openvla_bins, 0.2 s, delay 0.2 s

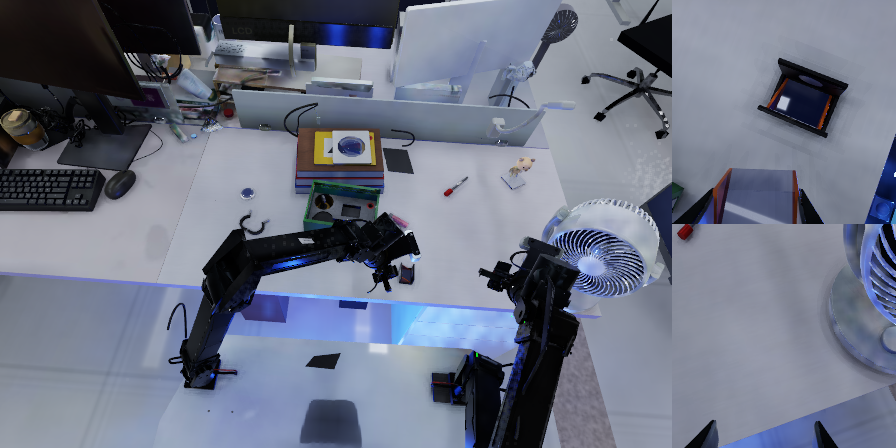R 385 111 792, 27 -18 95, 91 36 -19, 44. L 130 102 947, 41 28 87, 25 88 -40, 38. Camera 932, 2 -52 -85

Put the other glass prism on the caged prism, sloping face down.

128 128 128 128 128 128 127 134 128 127 124 129 139 78
